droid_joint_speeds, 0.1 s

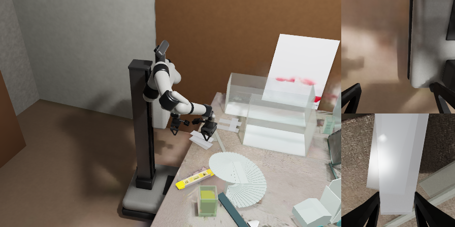R joints -69 63 -88 -118 -33 -15 -61, 359 -148 54, 0 -1 -100, 35 94 -1, 43. L joints 59 60 6 -117 48 40 14, 74 304 -278, 1 0 -100, 0 -100 0, 89. Torso joints 585. Base. Camera 431 -1647 1249, -17 81 -56, 98 20 0

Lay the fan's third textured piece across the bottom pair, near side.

[0.01, -0.16, 0.07, -0.05, 0.31, 0.63, -0.15, 1.00, 0.00, 0.00, 0.00, 0.00, 0.00, 0.00, 0.00, 0.00, 0.000, 0.000, 0.000, 0.00]
